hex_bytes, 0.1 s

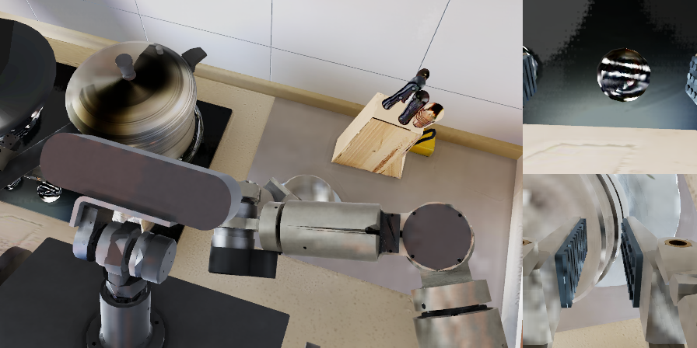R 52 887 361, 27 93 26, -67 37 -65, 19. L -472 916 469, 10 96 26, 96 -2 -27, 76. Camera 999, 0 89 45, 100 0 0

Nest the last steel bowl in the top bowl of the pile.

8027FA783800800800BBE800800800800800800000
